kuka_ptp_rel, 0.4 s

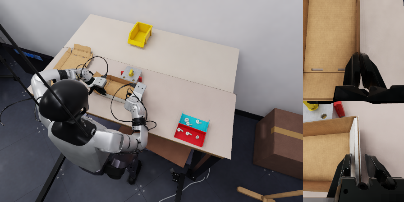R joints -31 -22 13 -13 83 55 -62, 333 -83 36, 64 12 -76, 0 -99 -16, 24. L joints -77 67 -88 4 -46 12 -48, 283 99 40, 2 -58 -82, -100 -2 -1, 3. Camera -145 -360 937, 46 19 -86, 38 -92 0

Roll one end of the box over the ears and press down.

R: PTP_REL {A1 0.77, A2 0.11, A3 3.93, A4 0.44, A5 -6.34, A6 -1.50, A7 0.95}
R: GRIP(11.5)
L: PTP_REL {A1 0.14, A2 0.04, A3 0.01, A4 0.54, A5 0.16, A6 -0.42, A7 -0.09}
L: GRIP(0.0)
